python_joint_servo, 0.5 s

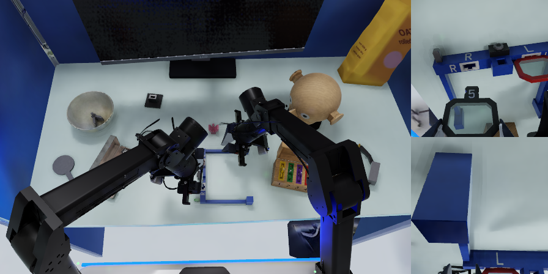R joints 21 122 88 -44 -29 113, 391 -72 41, 1 51 -86, -100 1 -1, 19. L joints -42 104 81 -51 10 -128, 273 4 107, 7 -32 -95, 99 -10 10, 45. Camera -4 -5 864, 46 -1 -89, -2 -100 0
right.servo_j([0.364, 2.129, 1.543, -0.765, -0.505, 1.979])
right.gripper.move(0.019)
left.servo_j([-0.731, 1.809, 1.421, -0.892, 0.168, -2.235])
left.gripper.move(0.045)

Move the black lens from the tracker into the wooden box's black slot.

right.servo_j([0.346, 1.779, 1.378, -0.812, -0.820, 1.784])
right.gripper.move(0.020)
left.servo_j([-0.712, 1.406, 0.984, -0.373, 0.219, -1.649])
left.gripper.move(0.000)
